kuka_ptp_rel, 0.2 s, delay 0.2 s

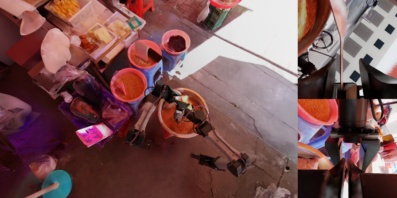R joints 51 96 77 10 -13 -54, 331 116 787, 43 89 -16, 61 -16 77, 5. L joints -10 91 78 -30 42 -85, 376 106 760, 43 -75 -49, 60 -17 78, 39. Camera 44 233 1671, 28 7 -96, 26 -97 0

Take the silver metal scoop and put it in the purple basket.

R: PTP_REL {A1 -0.17, A2 -0.04, A3 -0.08, A4 -0.12, A5 -0.27, A6 0.12}
R: GRIP(0.0)
L: PTP_REL {A1 -0.09, A2 -0.08, A3 -0.19, A4 0.25, A5 -0.09, A6 0.07}
L: GRIP(0.0)
